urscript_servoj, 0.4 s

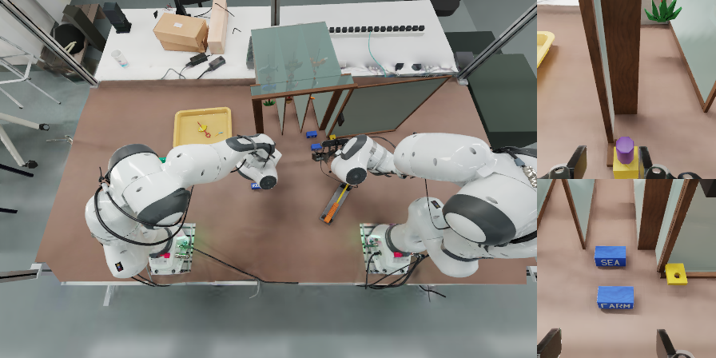R joints 106 9 -71 -146 -114 168 142, 418 -243 116, 64 7 -77, 12 -99 0, 80. L joints -64 30 10 -119 80 142 -133, 466 77 75, 76 12 -64, 13 -99 -3, 47. Camera -33 28 1051, 32 1 -95, -1 -100 -2
servoj([1.8510, 0.1585, -1.2468, -2.5420, -1.9858, 2.9341, 2.4789]) # right
rq_move(16) # right
servoj([-1.1123, 0.5219, 0.1769, -2.0708, 1.4040, 2.4701, -2.3206]) # left
rq_move(115) # left

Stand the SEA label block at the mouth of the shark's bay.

rq_move(17) # right
servoj([-1.0917, 0.5963, 0.1887, -2.0041, 1.4418, 2.5174, -2.3694]) # left
rq_move(114) # left
